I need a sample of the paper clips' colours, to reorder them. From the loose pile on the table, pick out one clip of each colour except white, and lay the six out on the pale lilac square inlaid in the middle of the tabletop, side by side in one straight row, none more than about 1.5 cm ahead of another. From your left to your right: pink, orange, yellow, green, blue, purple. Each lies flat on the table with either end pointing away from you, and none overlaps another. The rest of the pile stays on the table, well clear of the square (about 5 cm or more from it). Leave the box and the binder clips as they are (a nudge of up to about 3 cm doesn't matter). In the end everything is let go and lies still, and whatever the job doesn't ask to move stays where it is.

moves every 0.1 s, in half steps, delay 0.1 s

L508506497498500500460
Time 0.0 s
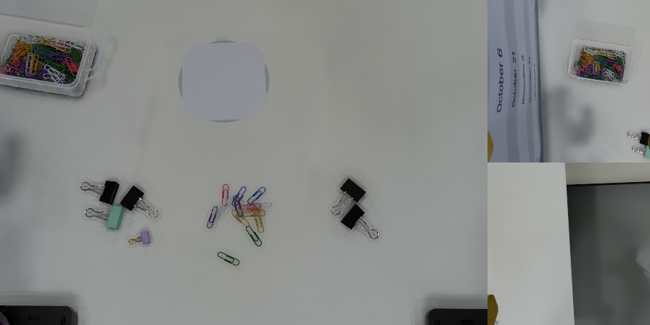C571 R588598322503588547600498498094 L407596321498588548600502500094

L517510495498500500460
L538524485494500499460
L551532479492498499461
L569540467490496500470
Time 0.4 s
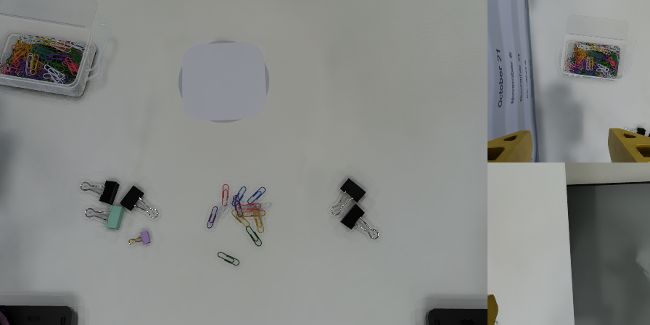C571 R588598322503588547600498498094 L412599321500590545600502497036

L579548464488492500489
L592558459484490501500
L596566459482486501500
L604572455482484501500
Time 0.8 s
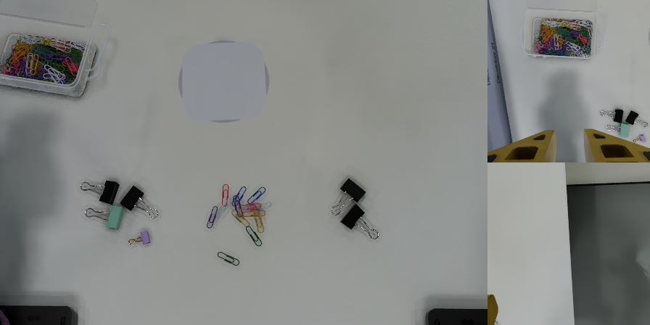C571 R588598322503588547600498498094 L429608314502593536600501490016

L608576454480480502500
L614580455480478502500
L619586459478478502500
L618588457478478502500
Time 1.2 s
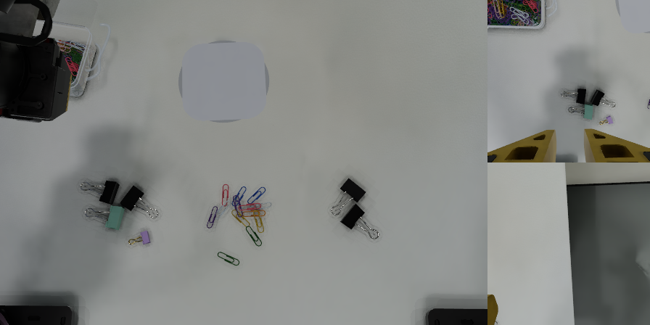C571 R588598322503588547600498498094 L453622304501598522599502488016

L617584459480478502500
L613578460480480502500
L610576458480482500500
L601568460479484498500
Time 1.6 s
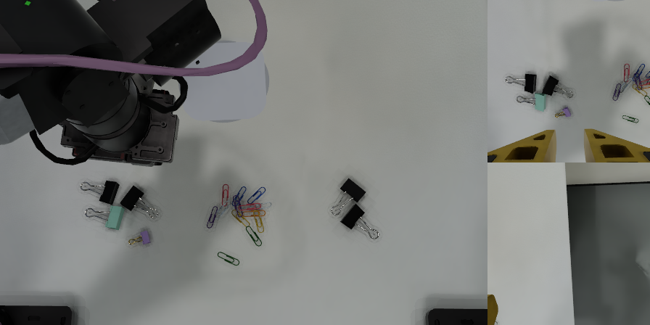C571 R588598322503588547600498498094 L473636297498599511599503490016

L597558464481486497500
L583540473485488497500
L571532477487490496500
L544520482489490498500
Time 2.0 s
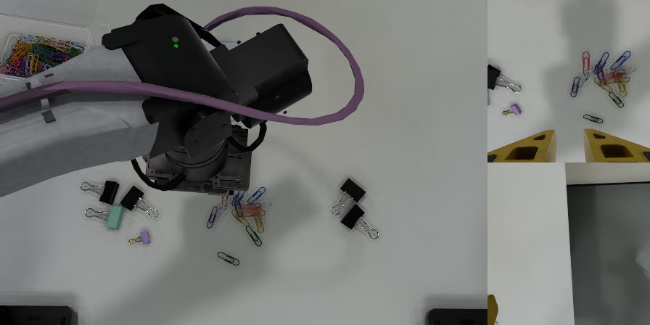C571 R588598322503588547600498498094 L487646293498600503600502493016

L526510487492492499500
L511502492494494501500
L503498493496496501500
L499498494496496503500
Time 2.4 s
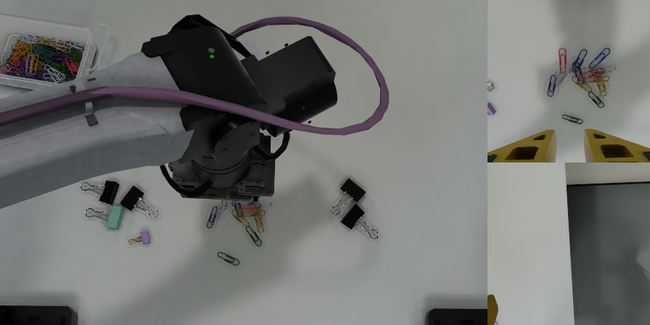C571 R588598322503588547600498498094 L491647292500600501600500495016

L497498494496496503500
L495498493497496505500
L495498493497498505500
L495498495497498505500
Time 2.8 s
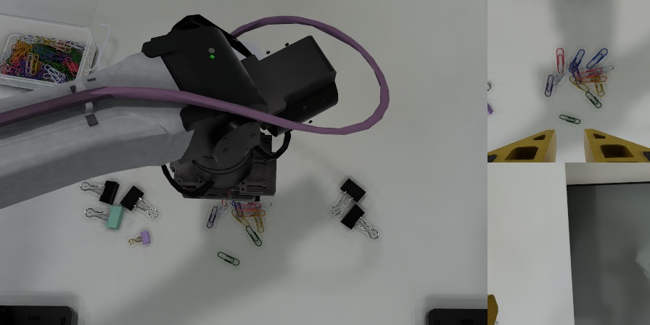C571 R588598322503588547600498498094 L491647292501600501600499496016

L493500495
L493500495
L493502497
L496500499
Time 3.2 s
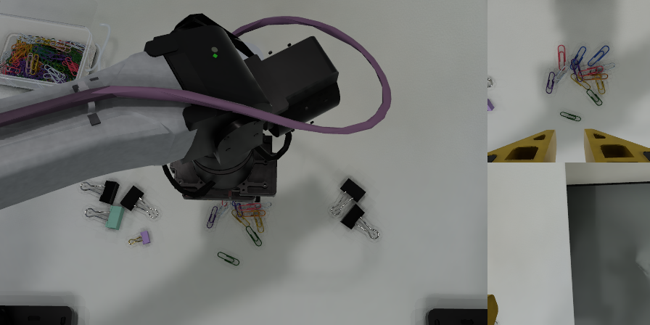C571 R588598322503588547600498498094 L491647291499600500600501496016

hold
hold
hold
hold
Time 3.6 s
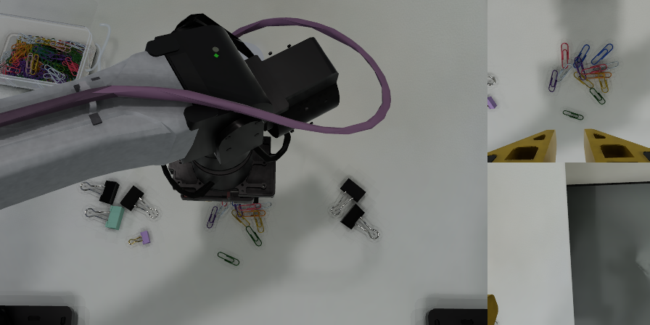C571 R588598322503588547600498498094 L490647291498600499600502496016

L499508508
L499516514
L499536527
L497554539
L493570542
L494578538
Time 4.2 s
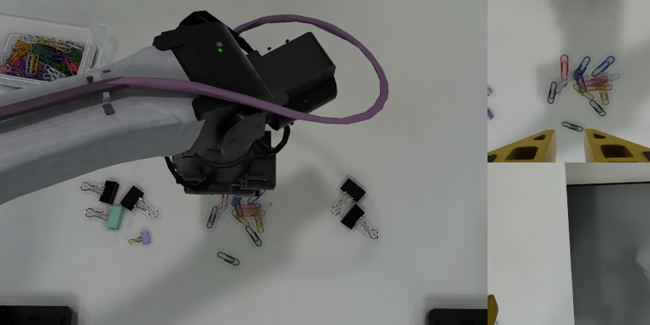C571 R588598322503588547600498498094 L490653295497600499600502498016

L498576525502506498500
L503570518503506495500
L504556511503506495500
L504544511503504495500
